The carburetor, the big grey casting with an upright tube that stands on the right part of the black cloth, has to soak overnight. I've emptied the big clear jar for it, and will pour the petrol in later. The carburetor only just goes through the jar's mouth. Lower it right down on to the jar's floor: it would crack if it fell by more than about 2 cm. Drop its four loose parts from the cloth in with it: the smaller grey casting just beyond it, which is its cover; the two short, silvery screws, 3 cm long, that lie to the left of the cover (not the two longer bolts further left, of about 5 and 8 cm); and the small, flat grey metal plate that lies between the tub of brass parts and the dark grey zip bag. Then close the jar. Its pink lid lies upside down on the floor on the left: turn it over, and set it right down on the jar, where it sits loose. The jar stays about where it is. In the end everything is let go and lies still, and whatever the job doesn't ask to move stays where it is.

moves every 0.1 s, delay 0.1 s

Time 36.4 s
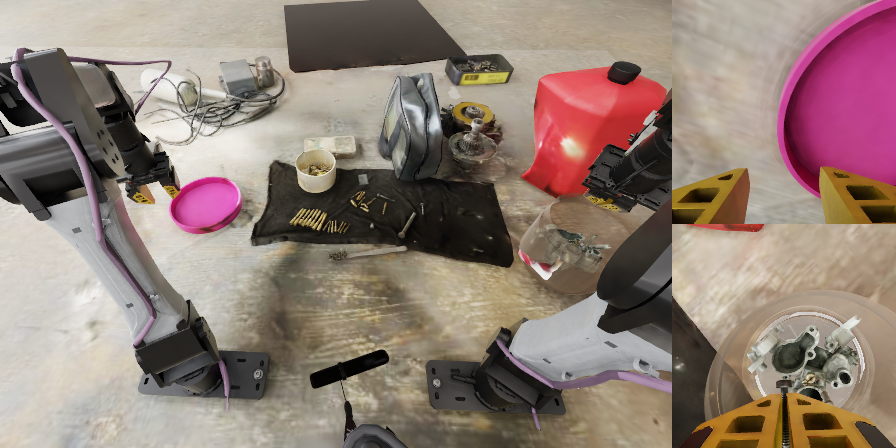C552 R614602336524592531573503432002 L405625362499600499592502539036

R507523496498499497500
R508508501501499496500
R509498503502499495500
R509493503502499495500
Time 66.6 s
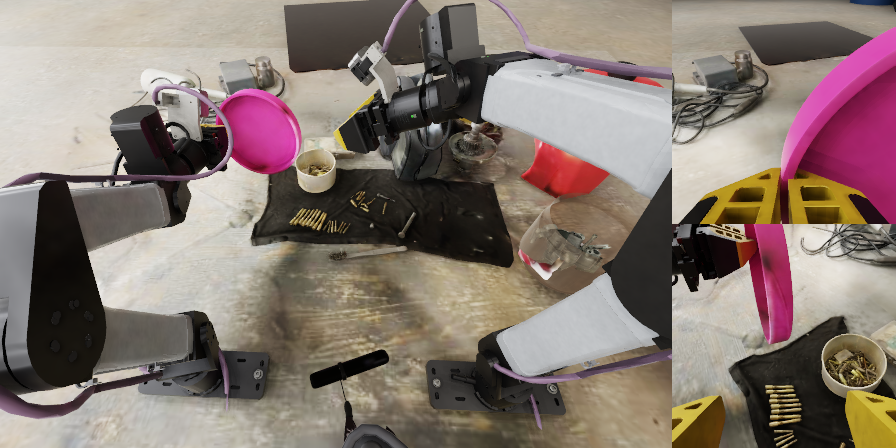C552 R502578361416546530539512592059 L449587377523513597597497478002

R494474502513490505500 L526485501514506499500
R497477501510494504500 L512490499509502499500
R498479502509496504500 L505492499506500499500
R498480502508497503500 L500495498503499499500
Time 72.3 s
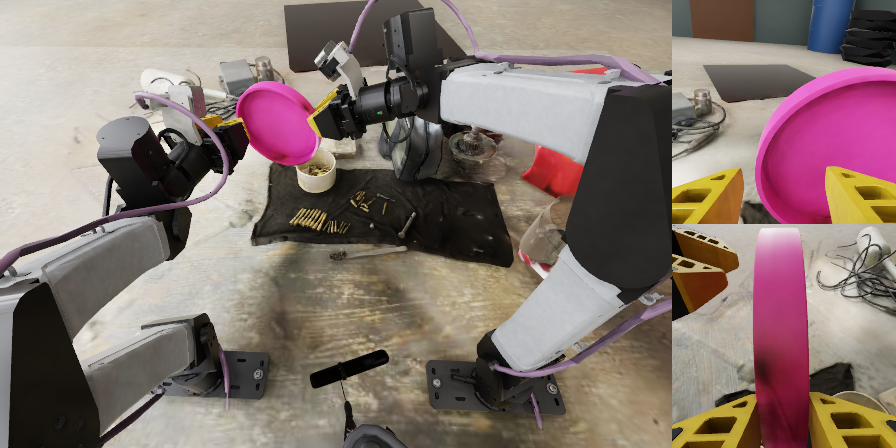C552 R489578367412538527530502595021 L456579365537504593591477465045

R519505494520501492490 L522519483467517466512
R529501490530502489490 L523515482468517466508
R536493488540502487490 L527513482468517466507
R540487491546502486490 L531511481469517466500
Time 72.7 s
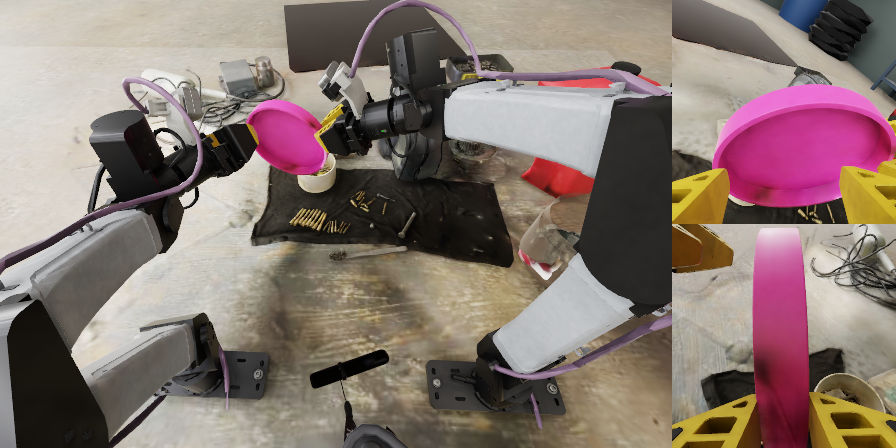C552 R495584363416541534530484594021 L462582360553514583572442463058

R541486494549502485490 L537509482470517467500
R540490495549502483490 L541508483471516468500
R539492494549502483490 L544507485471516468500
R539491494549502482490 L543507487471515468500
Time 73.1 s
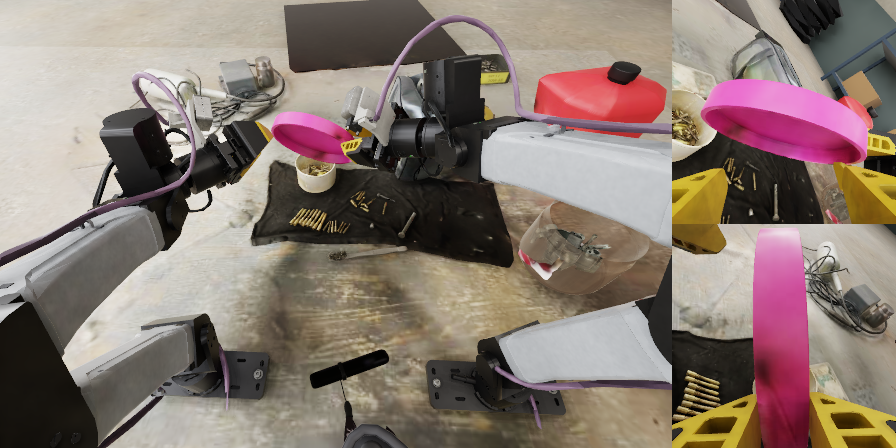C552 R507585359422535552526443578021 L473582356570514570545415472059

R539489494550502483490 L540507488473513470500
R539487494550502483490 L537507488474512472500
R536486494549502483490 L530504490479510476500
R533485492547502483490 L525502492482508479500
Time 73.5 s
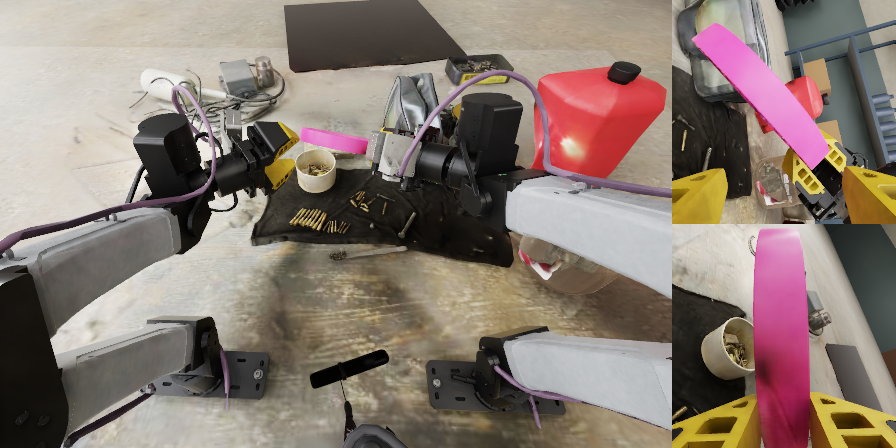C552 R519587356429523566516414548021 L486583352582509557517402491059

R527483492542500485490 L518502494486506484500
R522482491538499487490 L514501495489505487500
R516482492531499490490 L508502497493503492500
R511484492526498492490 L504505498495502495500
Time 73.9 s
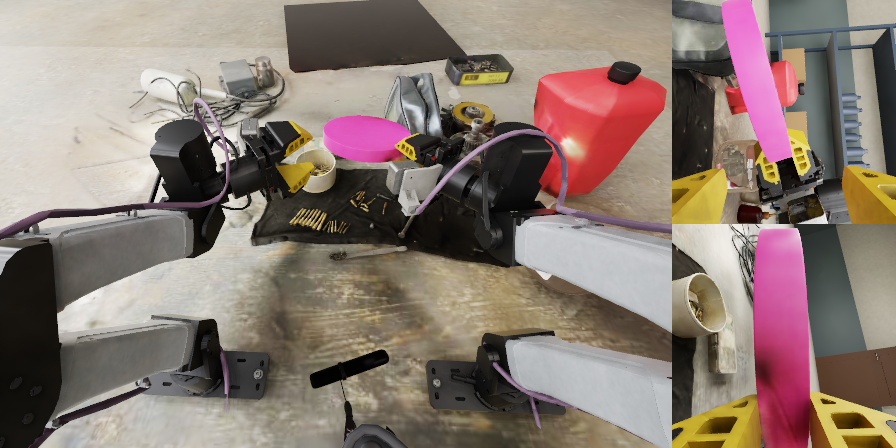C552 R527587354432510573505402518021 L490582351585502552503400500059

R506486493518498494490 L502507498496501498500
R504488495513499496490 L501509498496501499500
R502493496508499497490 L501510498496501500500
R502496497505500498490 L501511498496501500500
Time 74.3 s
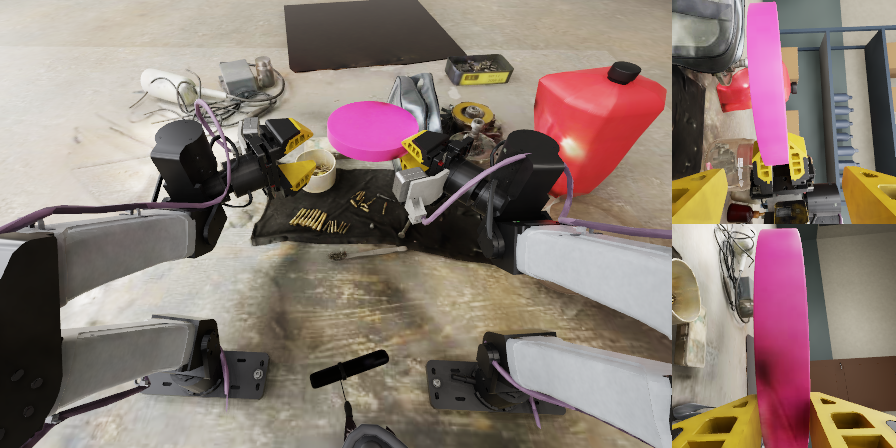C552 R528584353431502572502400505021 L491581351585501552501400500059

R503499497503500499490 L501511498497501500500
R503500497 L501511498497501500500
R503500497 L501511498496501500500
R503501498 L501511498496501501500
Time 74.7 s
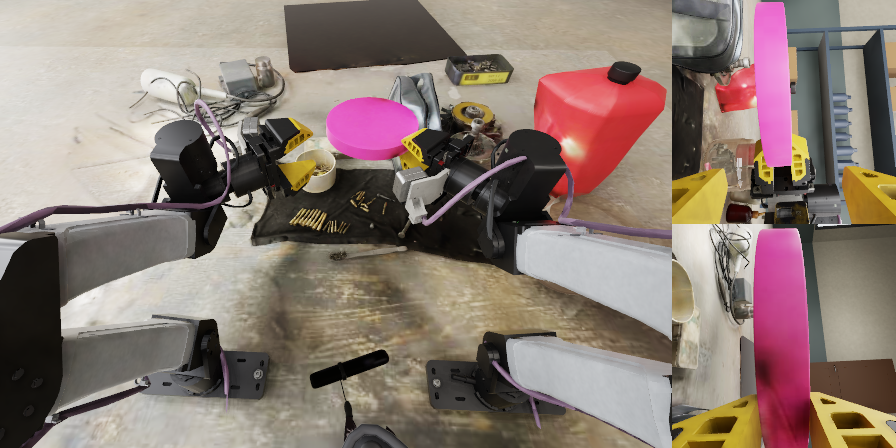C552 R528583353431501572501400503021 L491581351585500552500400500059

R503501498 L501512498496501501500
R503501498 L501512498496501501500
R503502498 L501512498496501501500
R503502498 L501512498496501501500
R503501498 L501512498496501501500
R503500498 L501511499496501501500
R503500499 L501509499497501501500
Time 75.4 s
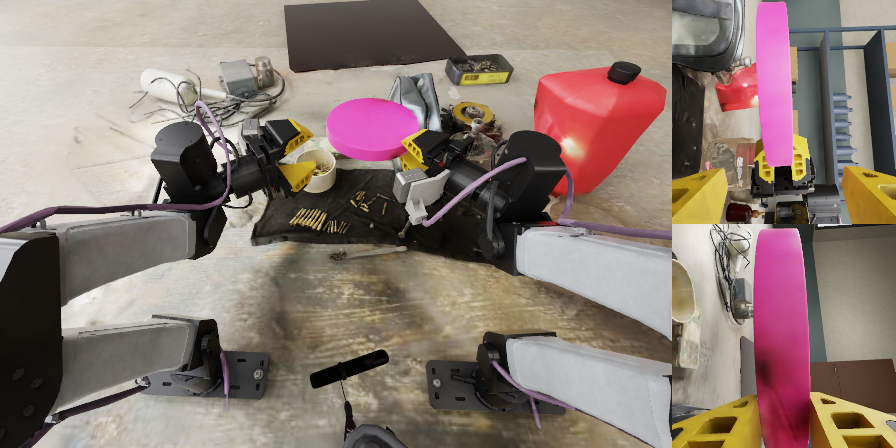C552 R528584353431501572501400503021 L491582351586501552500400502059

R502500498 L501506500
R502500498 L501504499
R502500498 L501504499
R502500498 L501504499
R502500498 L501504500
R502499499 L501503500
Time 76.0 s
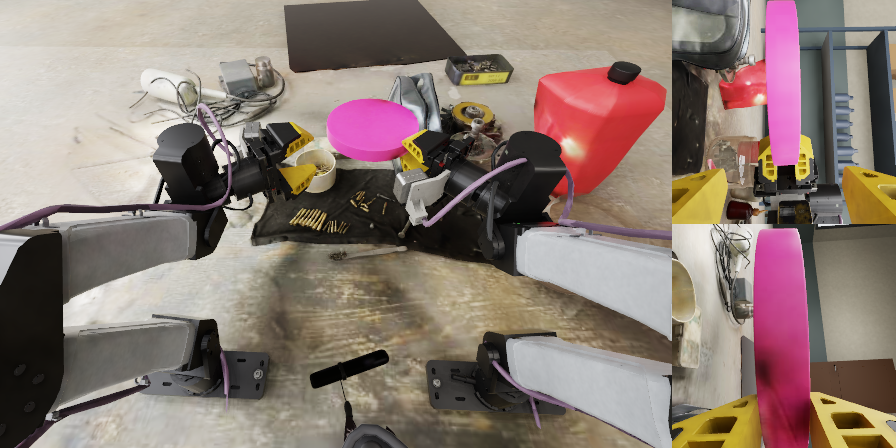C552 R528584353431502572501400504021 L491583351586502551500400503060

R502498499 L501503500
R501498499 L501503499
R501498499 L501503499
R500498499 L501503500
R500498499 L501503500
L501503500
L501502500
L506502505
L512501511
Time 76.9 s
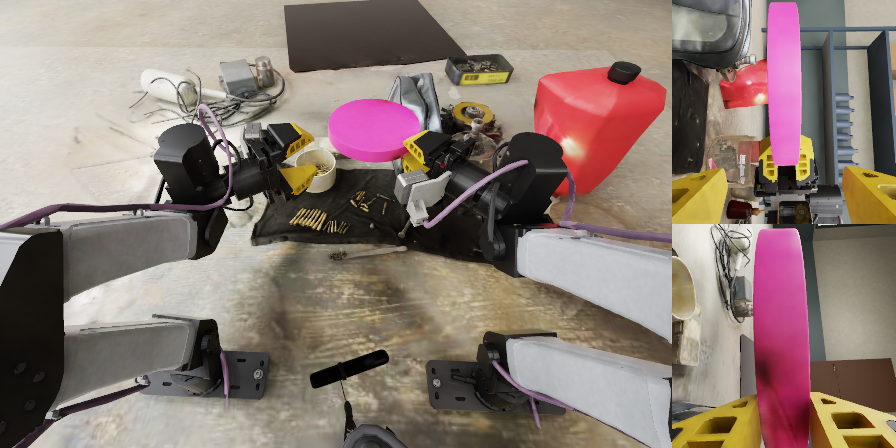C552 R528584353431501572501400503022 L491584351586502551501400504060

L516499516
L516491520504498499500
L515486521507497499500
L514485520507496499500
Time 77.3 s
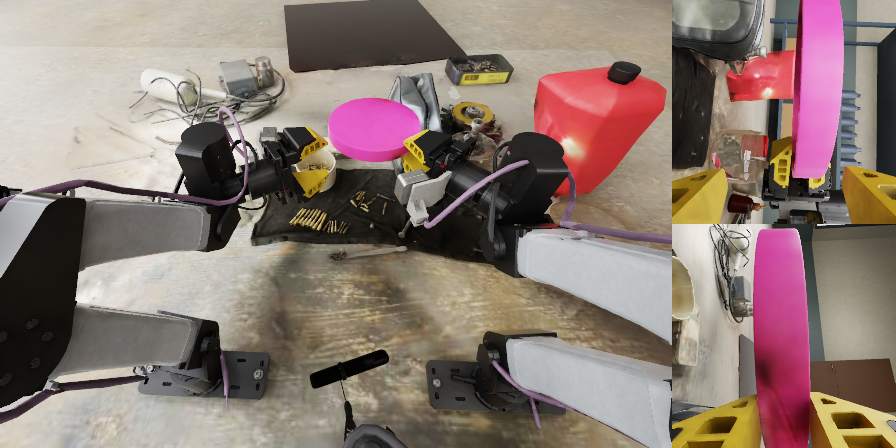C552 R528584352431501572501400502022 L497587354588505548502400508060

L512485518506496499500
L511485516506496499500
L506487513506496499500
L502488510505497499500
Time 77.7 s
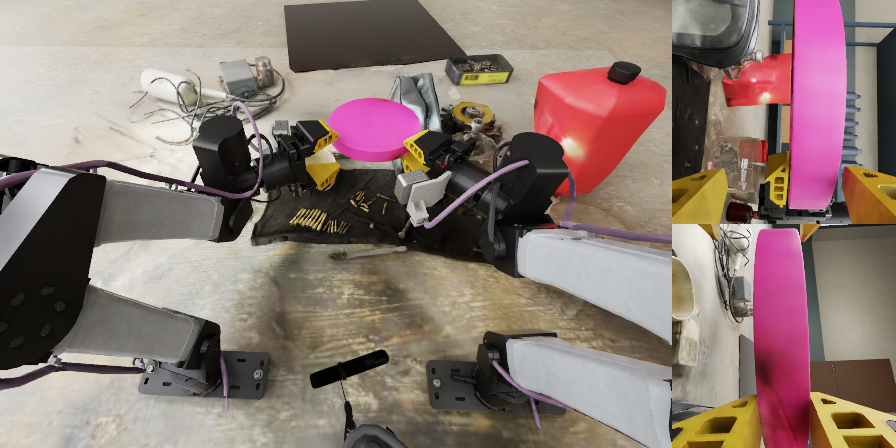C552 R528584352431501572501400502022 L502586357587505549502400507060

L499488508505497499460
L499488507505498499460
L499490507504498499460
R500494501 L499496506502498500479
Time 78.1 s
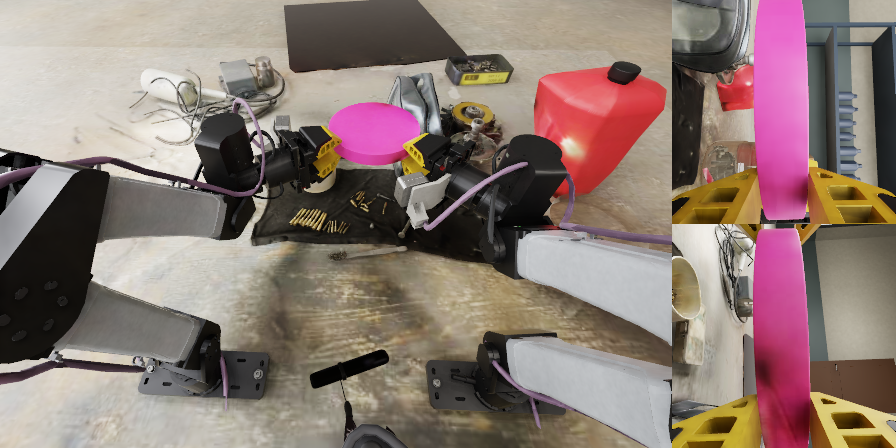C552 R528585352431503572500400504022 L502585357587503549501400504022

R500494501 L499496506502498500480
R500495501 L499496506502498500480
R500495501502500500525 L499496506
R500495501502500500525 L499496506
R500495501501500500521 L499496505
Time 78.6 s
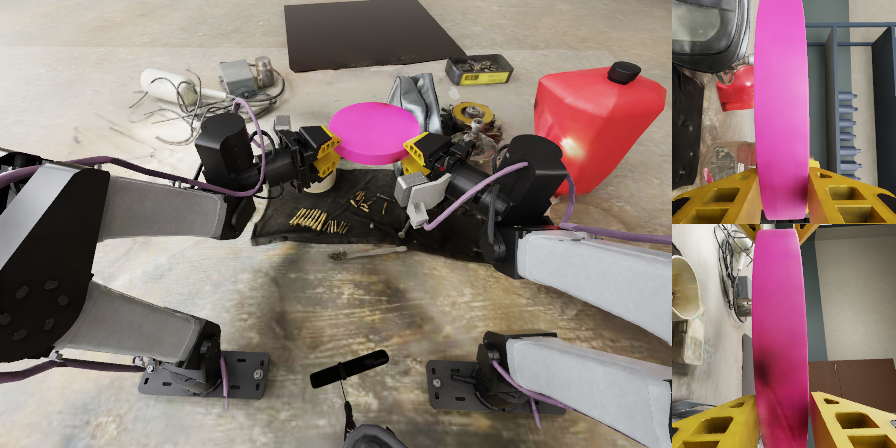C552 R528584352431501572500400502045 L502585358587503550501400505022

R500498501 L499493504
L499492502
R500501502 L500493501
R508501494 L500494501
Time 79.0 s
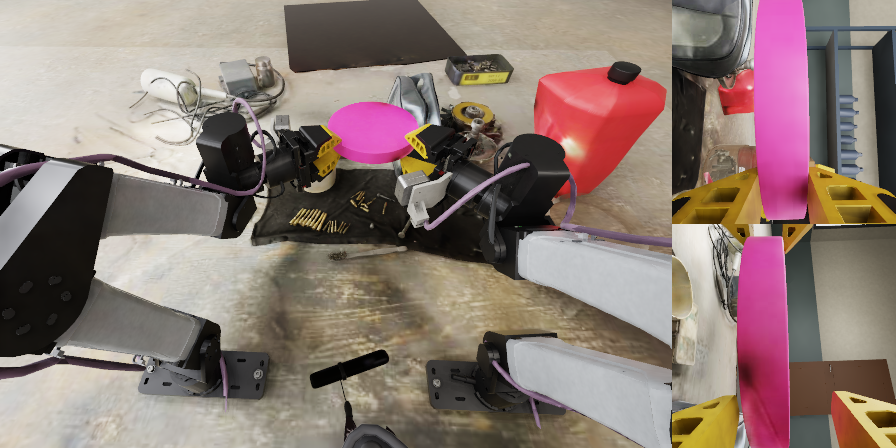C552 R528583352431500572500400501045 L502585359586503551501400504022

R515501486 L500494501
R532502482492504505505 L500494501
R541510480484506510505 L500495500
R554517490471512520511 L500495500
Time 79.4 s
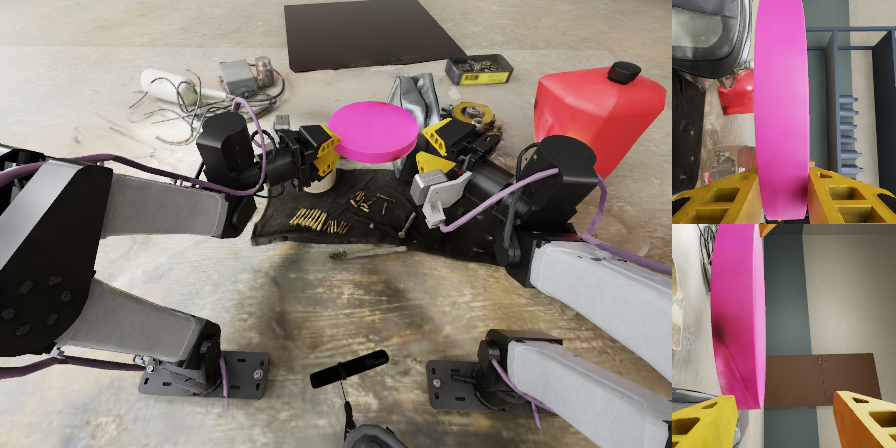C552 R539578348436496577502400497049 L502585359586503551501400504022

R559519498462515528509 L500495500
R563520505456518535514 L500495500
R565514507455519539509 L500495500
R566513506455520541513 L510495497501501500490
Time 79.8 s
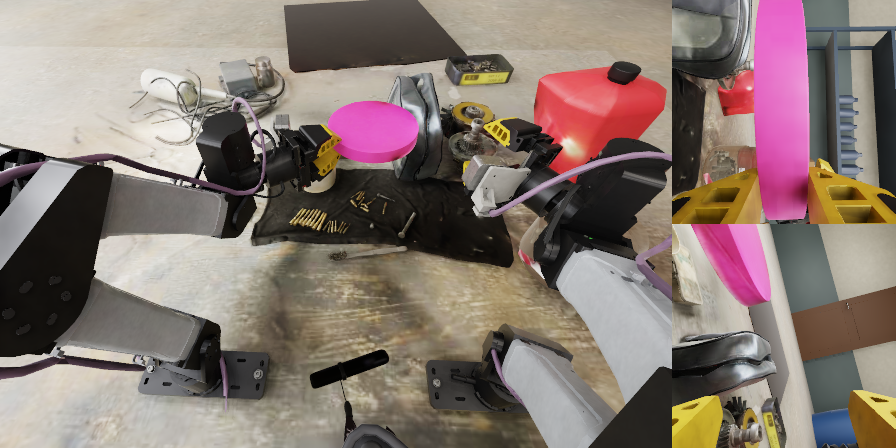C552 R562578349456507589528406521066 L502585359586503551501400504022

R565517504454521543509 L520495494501502501490
R561523500455522545511 L536495490500505503490
R557526496457524546506 L545497488499505504490
R550525491462527546500 L550499488499505505490
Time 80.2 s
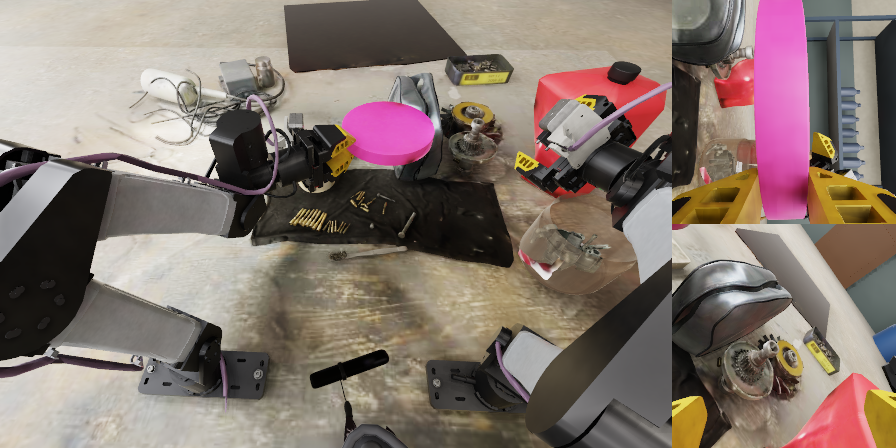C552 R586577352473527593565434538080 L512582355589504545503400502022

R547524489465531546500 L550503489498504505490
R545524488467534546500 L549506491497503506490
R546524487468536546500 L549506491497503506490
R548523486469537546500 L550504491497503506490
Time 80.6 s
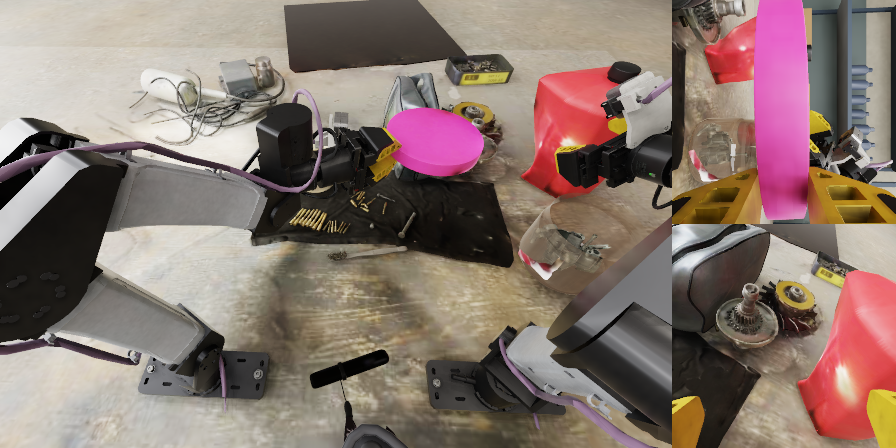C552 R603578351489544589593474525080 L530582350592509537508400503022

R548523484470538546500 L550504491498503506490
R546524482470539546500 L549505490498503506490
R543525479470539545500 L549506490498504506490
R536525477472541544500 L548507490497504507490
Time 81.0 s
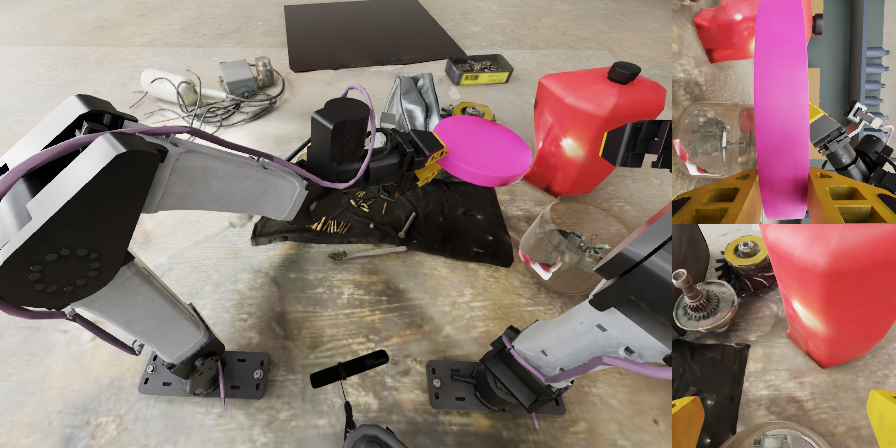C552 R622580349500562578599513490080 L548582345594513531513401504022

R530526475474543543500 L547507490497505507490
R524527473475545543500 L546508489497505507490
R524526473476546542500 L545509489498506507490
R523525473477545540500 L546511488497506507490
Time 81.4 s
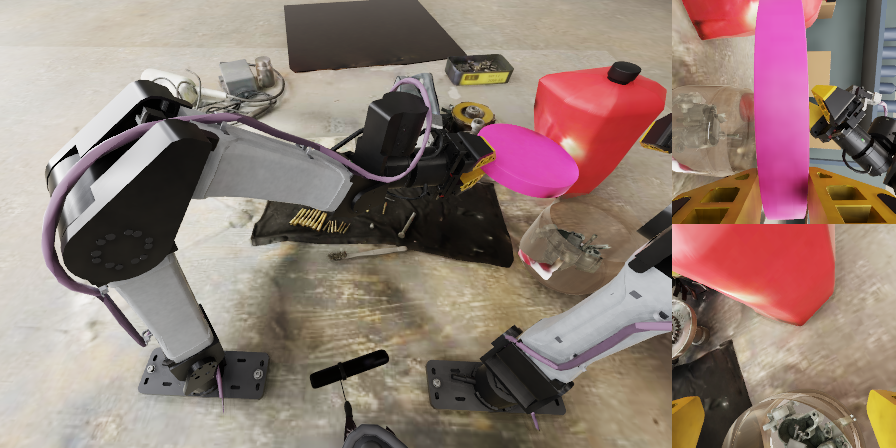C552 R635584344505577564576539447080 L564582341595519524518402504022

R521525472478544539500 L546512487497507508490
R515524474479539536500 L546512487497507508490
R511522475481536533500 L546512486497507508490
R505521478483530529500 L545513486497507508490
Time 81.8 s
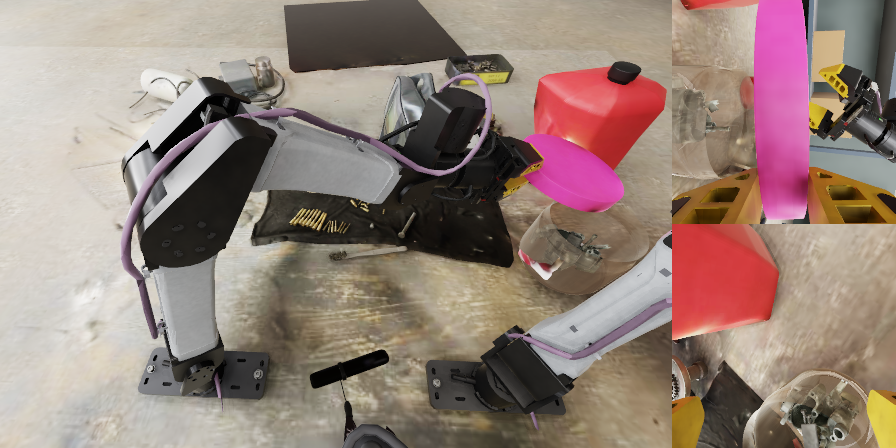C552 R646587339504587550537545419080 L581583337596524516524403504022

R501519480485525526500 L545514485497507508490
R498517483487519522500 L542515486497507508490
R496516485489515519500 L540515487497507508490
R491515488491510516500 L530515489497506508490
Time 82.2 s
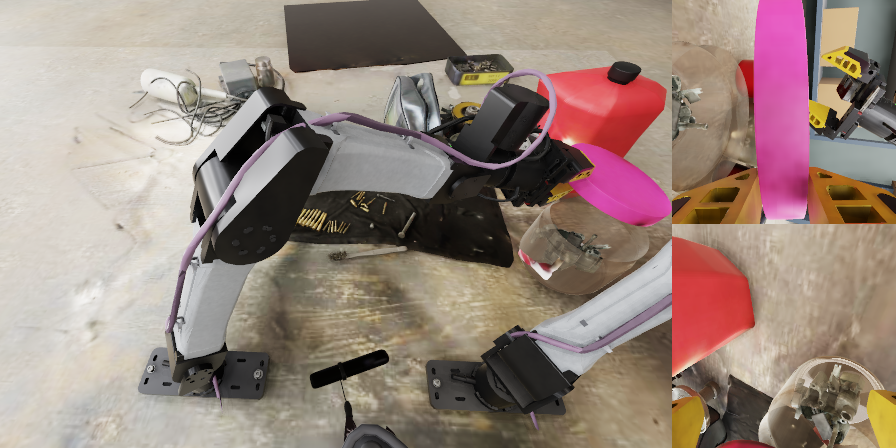C552 R650589335500590543512542410080 L596584334596528509528404503022

R489513490492506513500 L523514491497504507490
R490512492493503510500 L511514493498503506490
R491512493494502508500 L504512495498502504490
R492512494495501508500 L501511496498501503490
